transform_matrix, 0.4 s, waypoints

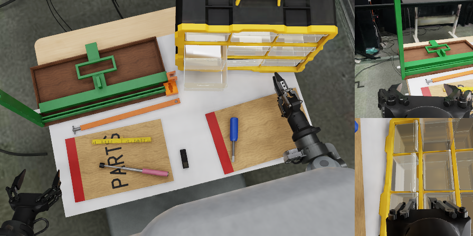R 387 -362 121, 99 10 -13, 13 1 99, 26. L 286 322 169, 78 -24 -58, -27 -96 3, 89. Camera 120 1 1197, 20 -5 -98, -25 -97 0
right matrix: -0.097 0.126 0.987 0.387 0.995 0.009 0.097 -0.362 0.003 0.992 -0.127 0.121; gripper: 0.026
left matrix: 0.567 -0.273 0.777 0.286 -0.132 -0.961 -0.241 0.322 0.813 0.035 -0.581 0.169; gripper: 0.089

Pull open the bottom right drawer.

right matrix: -0.008 0.141 0.990 0.401 1.000 -0.002 0.008 -0.409 0.004 0.990 -0.141 0.101; gripper: 0.027
